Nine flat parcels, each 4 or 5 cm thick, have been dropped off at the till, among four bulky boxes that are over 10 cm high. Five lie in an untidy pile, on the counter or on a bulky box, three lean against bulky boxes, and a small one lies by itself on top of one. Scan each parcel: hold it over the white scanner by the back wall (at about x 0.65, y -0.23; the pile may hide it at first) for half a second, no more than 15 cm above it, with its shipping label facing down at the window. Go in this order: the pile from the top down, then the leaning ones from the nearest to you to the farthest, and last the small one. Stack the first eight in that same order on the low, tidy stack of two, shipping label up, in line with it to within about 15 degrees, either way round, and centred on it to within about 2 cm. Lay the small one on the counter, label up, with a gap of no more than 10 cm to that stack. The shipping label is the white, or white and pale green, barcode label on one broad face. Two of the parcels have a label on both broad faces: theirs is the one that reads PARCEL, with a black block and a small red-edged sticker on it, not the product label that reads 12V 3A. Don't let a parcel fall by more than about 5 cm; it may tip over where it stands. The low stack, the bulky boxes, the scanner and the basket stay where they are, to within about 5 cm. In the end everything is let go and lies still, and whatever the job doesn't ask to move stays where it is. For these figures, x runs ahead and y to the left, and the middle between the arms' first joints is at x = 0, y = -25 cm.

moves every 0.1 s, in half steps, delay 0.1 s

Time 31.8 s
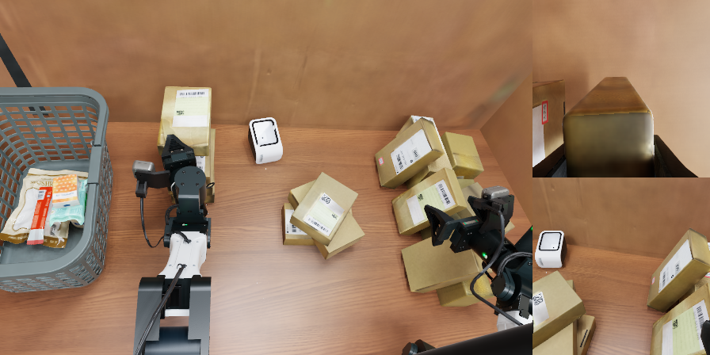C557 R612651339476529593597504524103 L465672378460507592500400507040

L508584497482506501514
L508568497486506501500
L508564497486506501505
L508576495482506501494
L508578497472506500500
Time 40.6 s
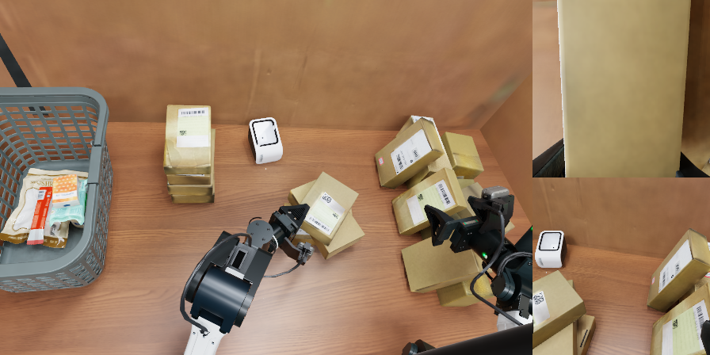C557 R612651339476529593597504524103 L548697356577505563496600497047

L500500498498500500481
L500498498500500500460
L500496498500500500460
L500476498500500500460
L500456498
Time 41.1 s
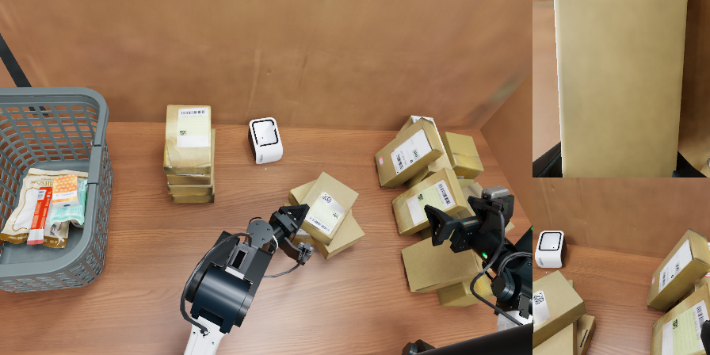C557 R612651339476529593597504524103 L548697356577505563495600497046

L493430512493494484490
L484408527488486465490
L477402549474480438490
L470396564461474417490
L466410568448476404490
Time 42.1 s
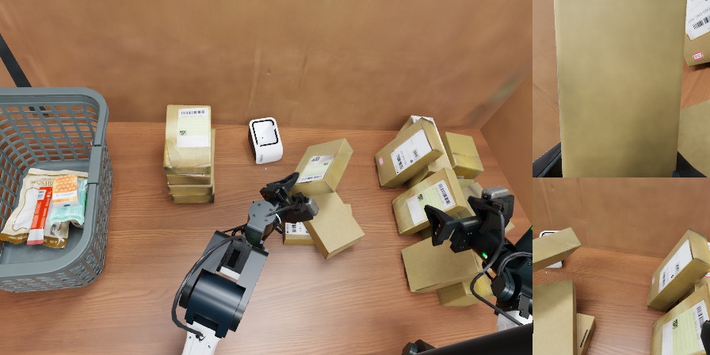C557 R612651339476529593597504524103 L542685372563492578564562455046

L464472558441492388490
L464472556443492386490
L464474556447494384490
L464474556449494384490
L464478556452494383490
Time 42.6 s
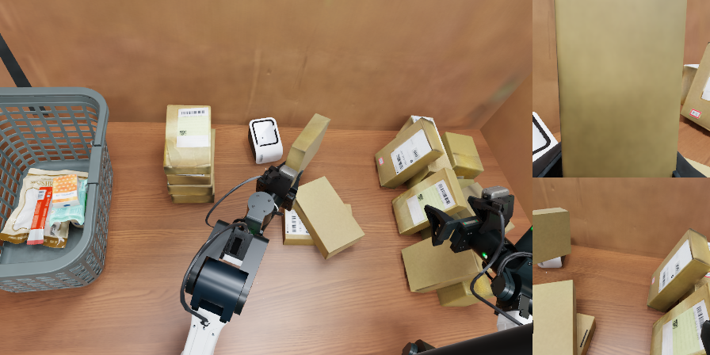C557 R612651339476529593597504524103 L537687382550487586585489449046

L462480556454496383490
L460482558458496381490
L458484559460496381490
L454490565464492383490
L451496569467490386490
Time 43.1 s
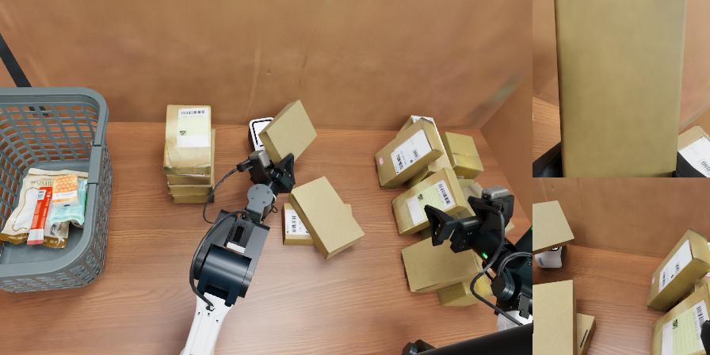C557 R612651339476529593597504524103 L533691392536487592553422468046

L452500563476488404490
L454504557481486423490
L463492538491488451490
L474480522500492474490
L481472513505496488490
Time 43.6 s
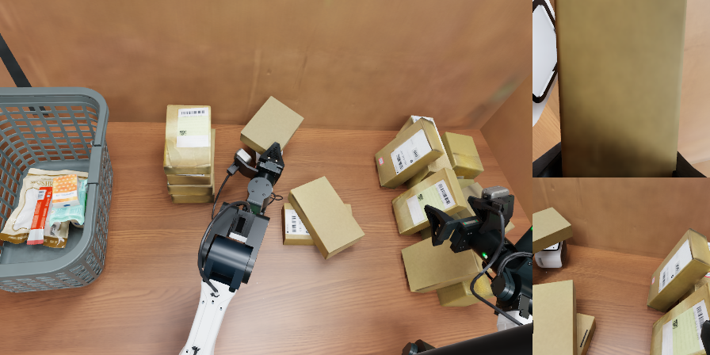C557 R612651339476529593597504524103 L529698401522489597509401487046

L485470511506496494490
L485472509506496498490
L485472509506496500490
L488476507506498500490
L494480504506498500490
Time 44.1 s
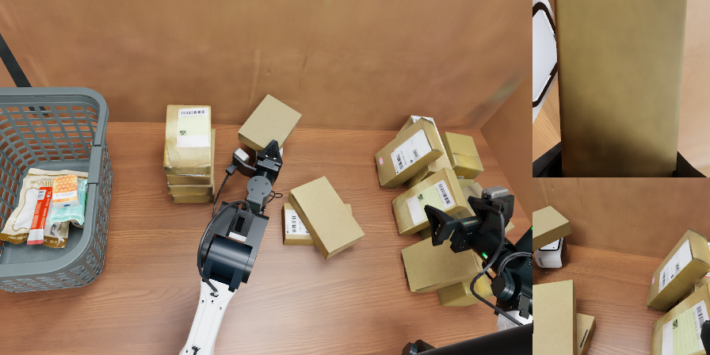C557 R612651339476529593597504524103 L528696402520488597505401487046

L498482502
L502486500
L502486498
L502488498
L502490498
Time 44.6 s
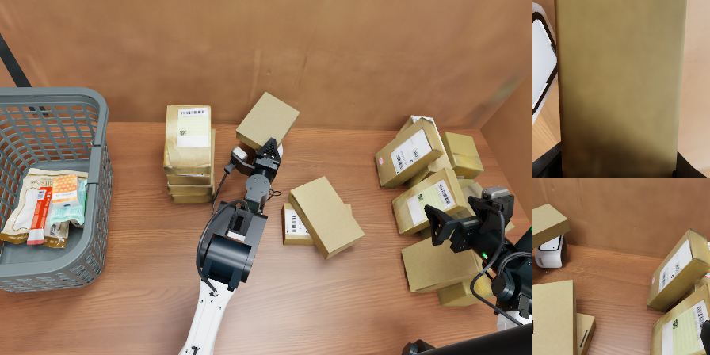C557 R612651339476529593597504524103 L527696403519488597505401486046

L502490498
L502490498
L502492498
L502492498
L502494498
L502494498
L502494498
L500494500
L500494500
L500494500
L500496500
L500494500
L500496500
L500496500
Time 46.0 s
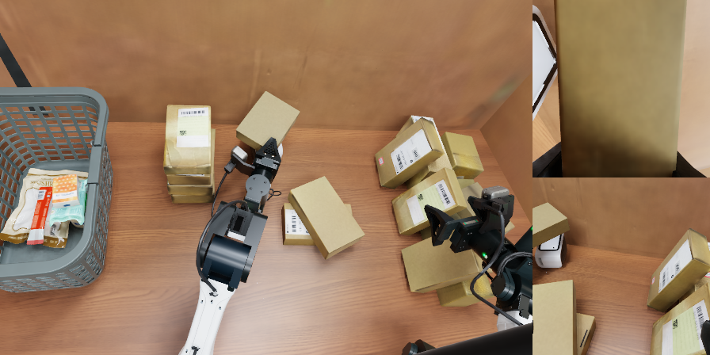C557 R612651339476529593597504524103 L527695403519487597506401485046

hold
hold
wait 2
L499486492505494520490
L497472484509490539490
L490454473515480571490
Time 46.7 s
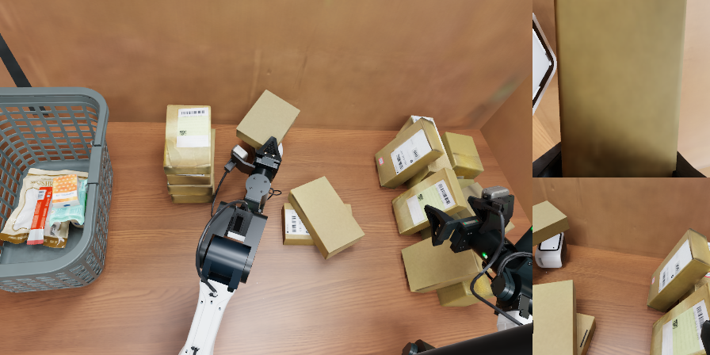C557 R612651339476529593597504524103 L526693403519485597510402483046

L482452465516474595490
L474460462515470615490
L464468464514470625490
L454474467511470631490
L446478470509472633490
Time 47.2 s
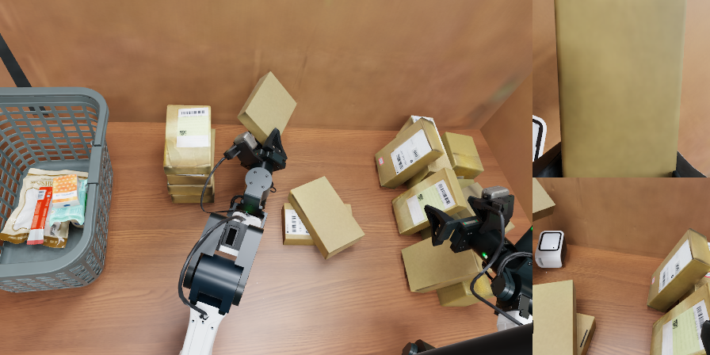C557 R612651339476529593597504524103 L521676397514482597564427477045

L429480475509474635490
L417480477511476635490
L413482476511482637490
L417488477509488637490
L417492477507494637490
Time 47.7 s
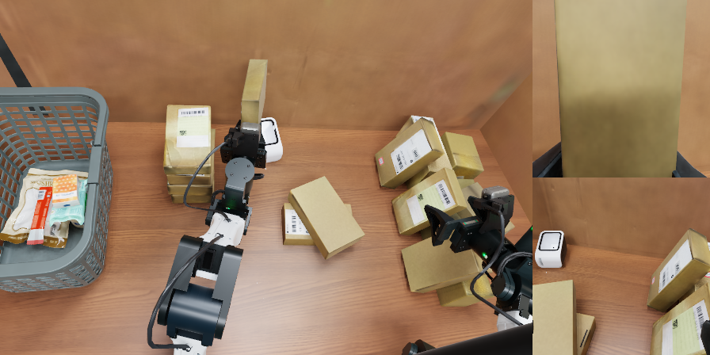C557 R612651339476529593597504524103 L505661392511483598599499488045

L415496478507498637490
L413502478507502637490
L415506478507504637490
L411516478501508634490
L407516478497512634490
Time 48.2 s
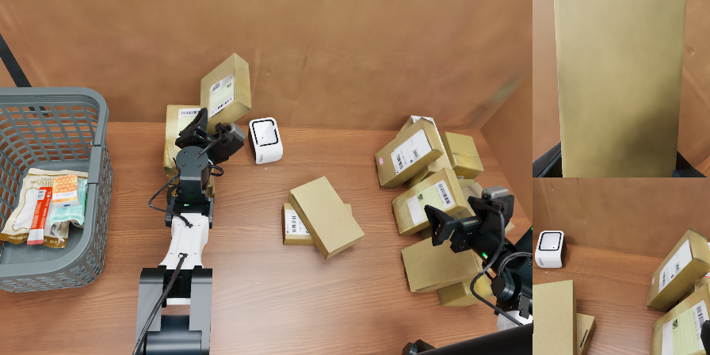C557 R612651339476529593597504524103 L483652388516491598567574496045

L409516482494518618490
L417508485493522604490
L449510489491524572490
L474514492491524546490
L498512498494520524490
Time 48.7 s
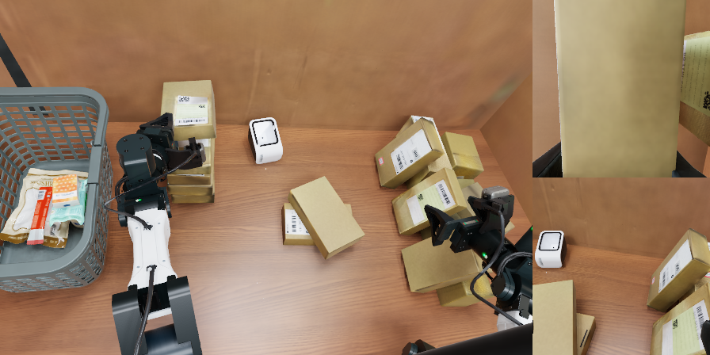C557 R612651339476529593597504524103 L464655384521514597509598484045

L506510502497514510490
L508512505498510502490
L504514504496508498490
L504514504496506496490
L502516504494506494490
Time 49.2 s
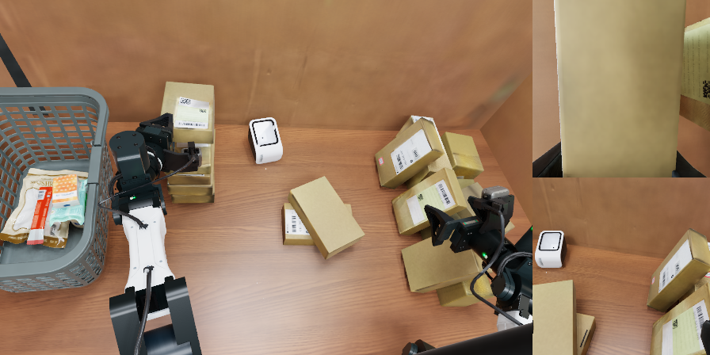C557 R612651339476529593597504524103 L464655383525516596498599484045

L500516504494504494490
L498516506494502496490
L498518506496500496490
L498520506496500496490
L498520504496500496490
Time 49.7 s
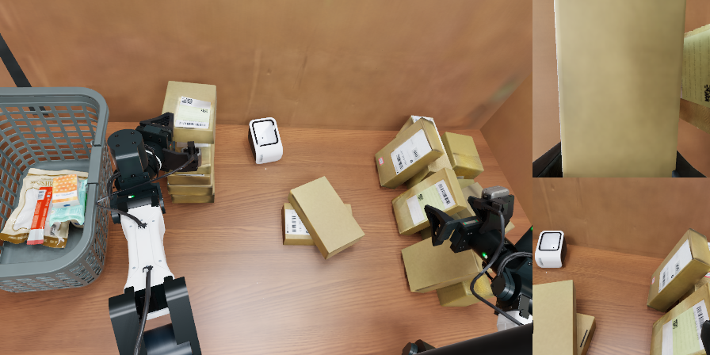C557 R612651339476529593597504524103 L464655383527516595499599483045

L498512502
L498506500
hold
L500506500
L500506500
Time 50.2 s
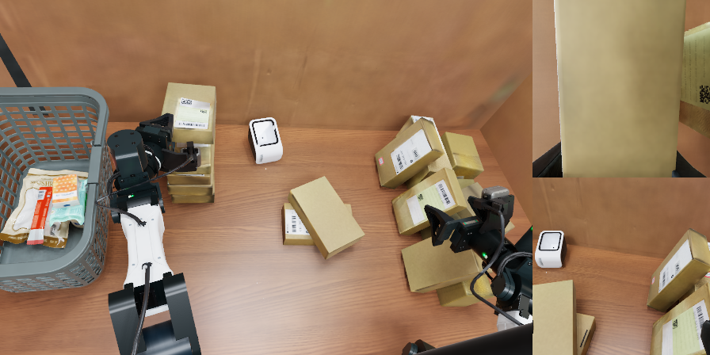C557 R612651339476529593597504524103 L464656384527517595500598483045

L500506500
L500506498
L500506498
L500506498
L502504498
L500506498
L502526498498498500490
L502546496
L502564496496496500490
L502572496496494500490
L502560498496494500490
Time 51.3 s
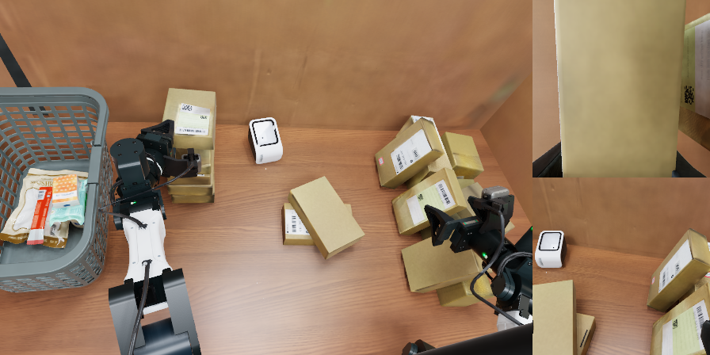C557 R612651339476529593597504524103 L464662383527515595500599484045

L500546500496494500490
L500526502496496500514
L500516502
L502512502498496500505
L502514502498496500494
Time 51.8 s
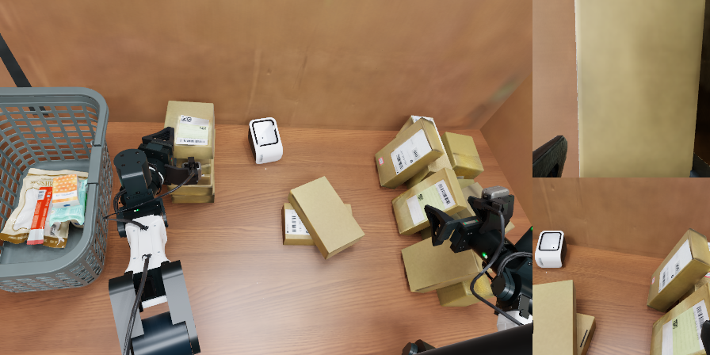C557 R612651339476529593597504524103 L464667383526516595501599484057

L502518504486496499504
L502520506474496498507
L499508512462496500514
L497482522460498503511
L499484520466498506505
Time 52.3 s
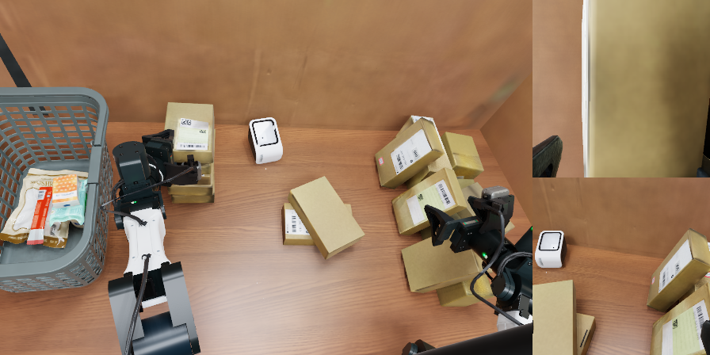C557 R612651339476529593597504524103 L464671383527532591505594465067

L499488522475500508500
L501492518487500511500
L503494514495500510500
L507494490499500508500
L508496468499500508500
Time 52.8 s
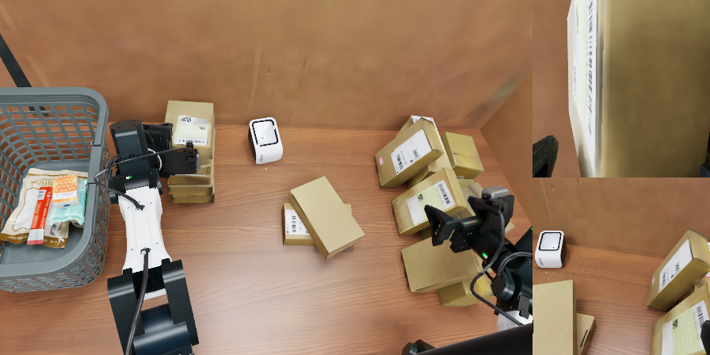C557 R612651339476529593597504524103 L463670385526545585506588452069

L509498450500502506500
L510492437499502508500
L518474433508502507500
L523464431516504505500
L561460422521498485505
